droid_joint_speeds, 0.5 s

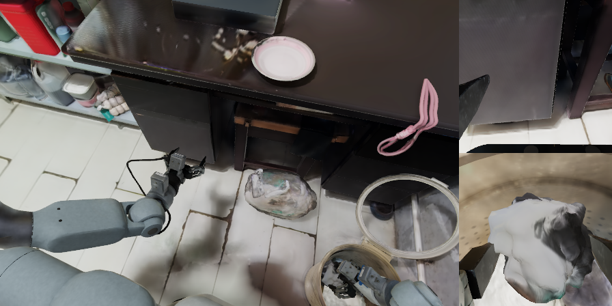R joints -52 14 -18 116 19 -31 -36, 296 -234 221, 13 35 -93, 96 -26 3, 80. L joints 1 2 81 -126 -73 -23 -42, 458 366 408, 93 6 -37, 6 -100 0, 101. Camera 111 81 1195, 44 18 -88, 39 -92 0

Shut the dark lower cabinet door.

[-0.01, 0.05, -0.03, -0.07, -0.04, 0.03, 0.01, 0.61, 0.00, 0.00, 0.00, 0.00, 0.00, 0.00, 0.00, 0.00]
